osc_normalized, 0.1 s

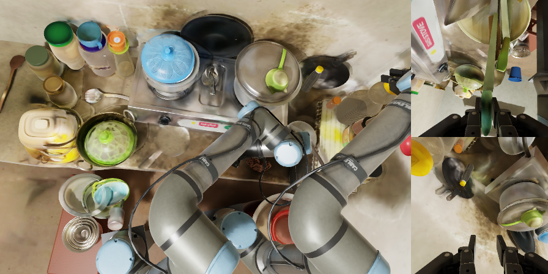R 343 -684 500, 63 21 -75, -37 93 -5, 33. L 278 -181 208, 18 84 -50, -98 9 -20, 17. Camera 76 9 1203, 25 -16 -96, -21 -97 11

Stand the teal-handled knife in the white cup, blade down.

[0.000, 0.000, 0.000, 0.000, 0.000, 0.000, 0.26, -0.001, -0.007, -0.016, 0.000, 0.000, 0.000, 1.00]
